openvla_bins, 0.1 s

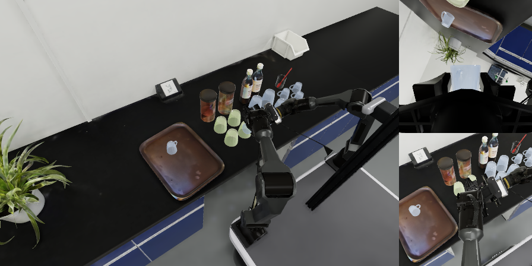R 235 -28 1042, -90 44 -3, 44 89 -14, 49. L 233 -36 1002, 13 7 99, -44 -89 12, 67. Camera 1002, 0 -62 -78

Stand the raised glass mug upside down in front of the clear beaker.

144 121 138 123 137 136 22 121 127 126 128 126 123 204
